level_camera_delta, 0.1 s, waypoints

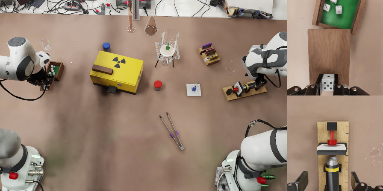R 596 1059 611, 2 100 -2, -25 2 97, 73. L -506 1106 588, -1 100 -7, 100 1 9, 20. Camera 1184, 2 90 44, 100 -2 0

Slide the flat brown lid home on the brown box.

R496499498501501502500 L500501499500502500480
